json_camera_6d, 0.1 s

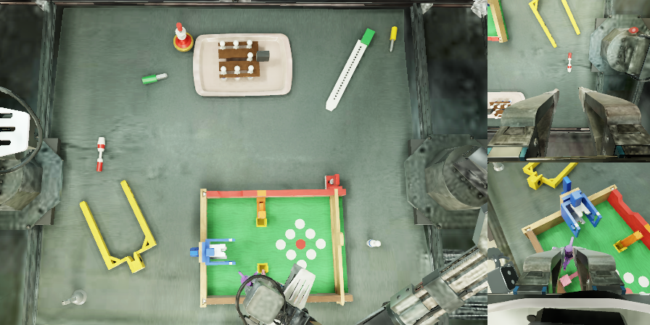R 13 227 729, -60 -23 76, 50 -86 14, 10. L -307 -20 527, -1 18 98, -100 0 -1, 22. Camera 858, 2 -18 -98
{"right": {"position": [0.013, 0.227, 0.729], "rotation": [-0.622, -0.465, -0.630, 0.497, -0.856, 0.141], "gripper": 0.010}, "left": {"position": [-0.307, -0.020, 0.527], "rotation": [0.004, 0.983, -0.182, -1.000, 0.002, -0.012], "gripper": 0.022}}

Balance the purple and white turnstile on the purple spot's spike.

{"right": {"position": [0.010, 0.230, 0.728], "rotation": [-0.609, -0.463, -0.644, 0.483, -0.861, 0.163], "gripper": 0.000}, "left": {"position": [-0.307, -0.020, 0.527], "rotation": [0.002, 0.983, -0.181, -1.000, 0.000, -0.012], "gripper": 0.022}}
